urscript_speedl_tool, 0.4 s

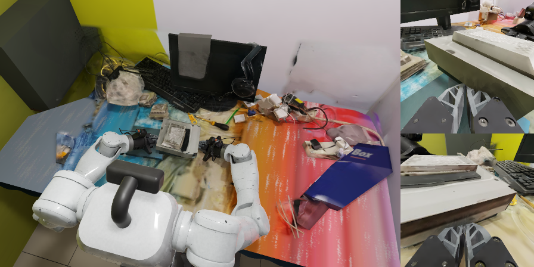R -8 1073 645, -79 38 48, 52 0 85, 0. L -196 1050 663, 74 51 44, 51 1 -86, 0. Camera 1089, 0 83 55, 100 0 0

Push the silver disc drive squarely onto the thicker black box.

speedl(in_tool([-0.019, 0.028, -0.047, 0.02, 0.01, -0.01]), a=5) # right
rq_move(255) # right
speedl(in_tool([0.026, 0.037, 0.045, 0.02, -0.02, -0.02]), a=5) # left
rq_move(255) # left
